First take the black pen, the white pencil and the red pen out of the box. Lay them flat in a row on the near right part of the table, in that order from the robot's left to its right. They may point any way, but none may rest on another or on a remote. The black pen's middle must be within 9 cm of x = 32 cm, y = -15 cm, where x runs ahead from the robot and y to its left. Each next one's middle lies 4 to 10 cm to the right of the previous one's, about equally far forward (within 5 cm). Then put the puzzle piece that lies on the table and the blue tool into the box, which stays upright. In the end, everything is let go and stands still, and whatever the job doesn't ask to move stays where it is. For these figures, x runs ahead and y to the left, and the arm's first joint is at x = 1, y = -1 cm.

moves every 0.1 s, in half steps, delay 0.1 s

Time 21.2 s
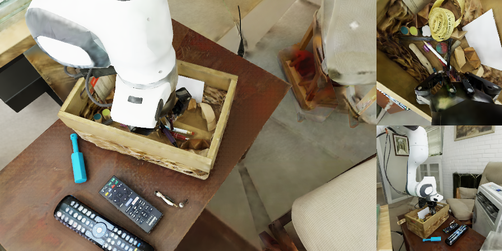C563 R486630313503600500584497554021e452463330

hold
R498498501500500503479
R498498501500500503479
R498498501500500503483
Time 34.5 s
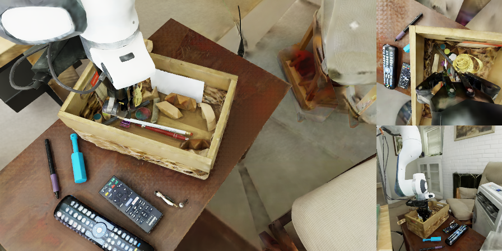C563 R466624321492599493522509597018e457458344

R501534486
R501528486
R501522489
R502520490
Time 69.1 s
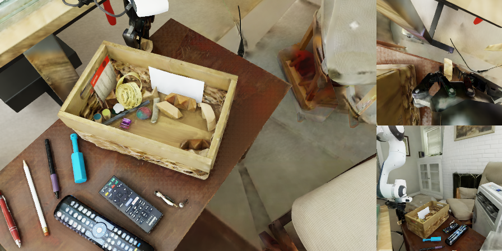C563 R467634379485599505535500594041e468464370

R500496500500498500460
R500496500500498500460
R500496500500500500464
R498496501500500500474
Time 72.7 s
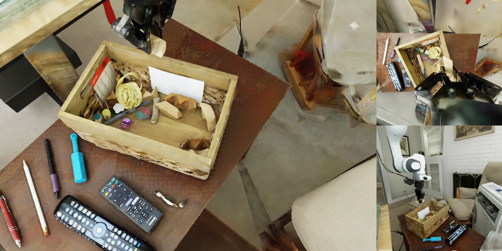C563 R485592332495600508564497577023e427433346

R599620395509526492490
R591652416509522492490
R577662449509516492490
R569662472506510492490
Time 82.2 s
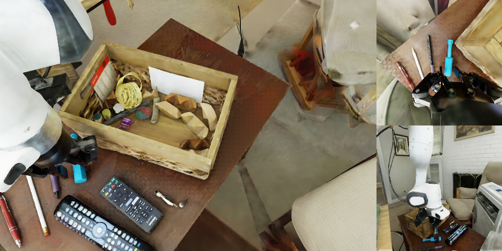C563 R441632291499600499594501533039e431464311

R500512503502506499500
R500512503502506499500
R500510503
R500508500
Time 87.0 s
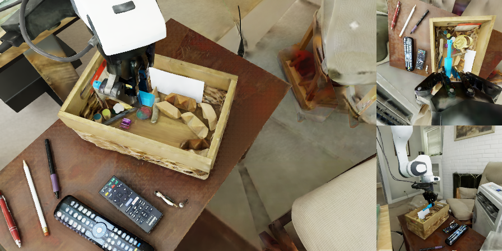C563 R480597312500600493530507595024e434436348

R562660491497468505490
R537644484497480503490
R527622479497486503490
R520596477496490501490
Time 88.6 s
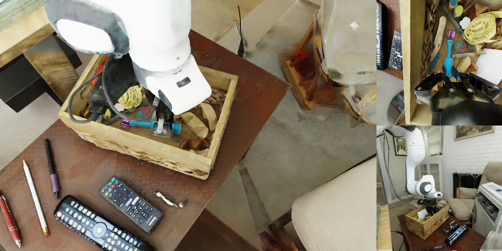C563 R488629313499600493516507599024e458463339

R508510493
R503506495
hold
hold
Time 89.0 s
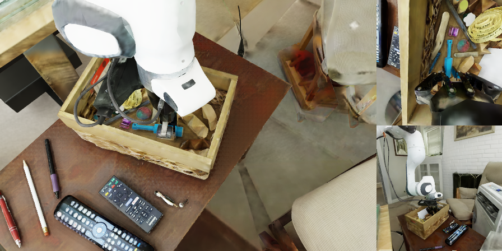C563 R490630312498600491513509599024e460464341

hold
hold
hold
R498496501
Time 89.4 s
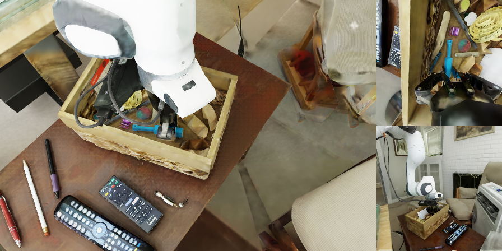C563 R490630312498600491513509599024e460465341

R498496501
R498496501
R498498501
R498498501
R498496501501500502514
R498496501501500502509
R498476504501500502509
R500456506
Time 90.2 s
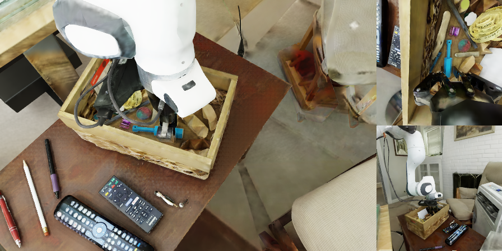C563 R490630311499600491513509599034e459463341

R498414510503500500504
R495378515504500502505
R493356519508500503533
R490344522511500504529
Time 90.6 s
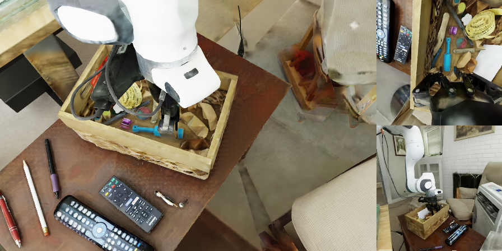C563 R492619312500600491513508599041e453455342

R486360517508500503540
R481380514508500503532
R479412513504500505525
R482438516504500505516
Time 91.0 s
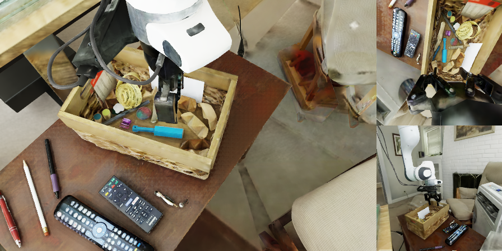C563 R493603313501600494513505599074e442443344

R485458513503500503506
R486472512
R488482508
R488486505
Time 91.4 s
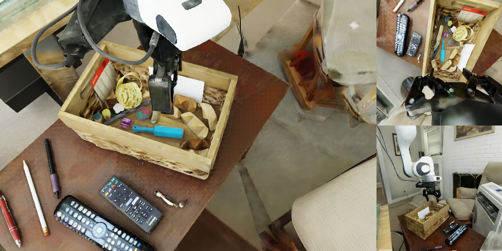C563 R492596314501600495513505599085e436438346

R491490502
R493490504
R494492502
R494492502
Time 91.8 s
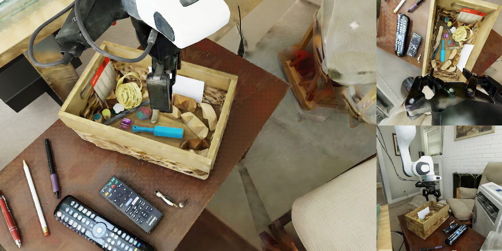C563 R491596314501600495513505599085e435437346

R496492501
R497494500
hold
hold
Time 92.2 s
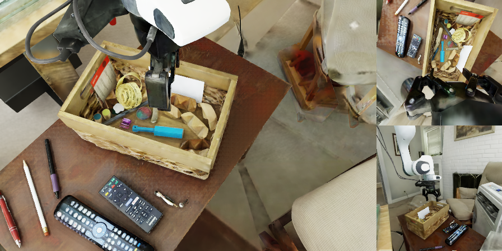C563 R491595315500600496513504599085e434436347

hold
hold
hold
hold
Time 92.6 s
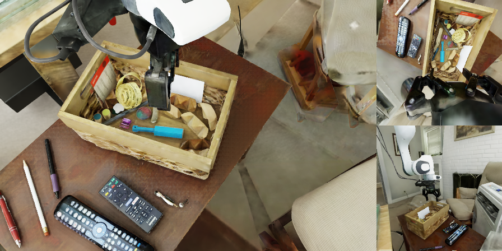C563 R491595315499600496513504599085e434436347

hold
hold
hold
hold
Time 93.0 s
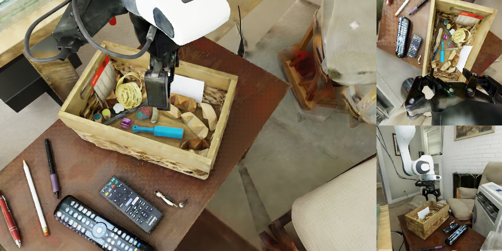C563 R491595315499600496513504599085e434436347

hold
hold
hold
hold
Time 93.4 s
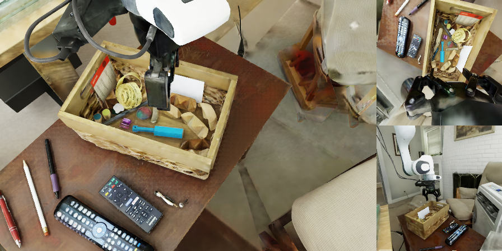C563 R491595315499600496513504599085e434436347

done
